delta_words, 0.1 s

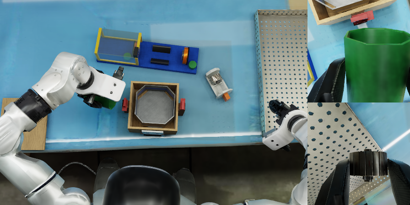R 339 863 196, -9 82 57, -79 -40 47, 35. L -125 793 209, 25 96 -9, -34 0 -94, 52. Camera 955, 0 97 24, 100 0 0

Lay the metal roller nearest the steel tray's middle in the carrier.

R left 19 up 8 away 12 tipnear 2 cw 8 tipleft 8 close 35 L right 0 close 11
